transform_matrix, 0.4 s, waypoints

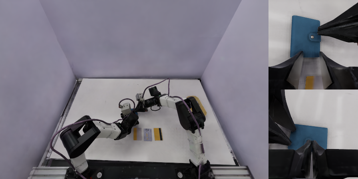R 390 17 54, -12 92 -37, 98 16 7, 0. L 334 36 39, 85 -12 -51, 7 -94 35, 41. Camera -121 20 857, 66 1 -75, 0 -100 -1
right matrix: -0.123 0.985 -0.123 0.390 0.353 0.159 0.922 0.017 0.928 0.070 -0.367 0.054; gripper: 0.000
left matrix: 0.519 0.074 0.852 0.334 0.333 -0.935 -0.121 0.036 0.787 0.346 -0.510 0.039; gripper: 0.041

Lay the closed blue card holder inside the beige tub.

right matrix: -0.053 0.990 -0.133 0.408 0.405 0.143 0.903 0.013 0.913 -0.006 -0.408 0.104
left matrix: 0.485 0.060 0.873 0.337 0.372 -0.917 -0.144 0.033 0.792 0.395 -0.467 0.068; gripper: 0.042
